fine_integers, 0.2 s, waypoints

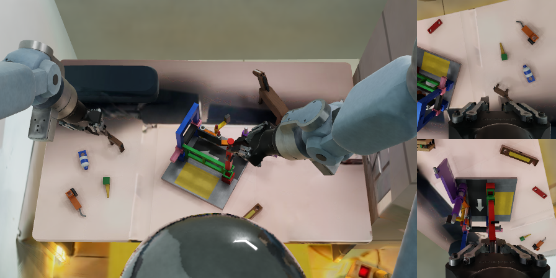R 464 -94 199, 34 50 -80, -82 58 1, 12. L 547 184 165, 9 -25 -96, 27 94 -21, 18. Camera 5 8 1215, 43 -5 -90, -11 -99 0
46420,-9422,19867,-11678,22587,4008,1185,54749,18442,16472,3991,29699,-3535,1805

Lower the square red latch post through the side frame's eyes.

46464,-9420,18813,-11661,22589,4013,0,54737,18449,16439,3971,29705,-3541,1926
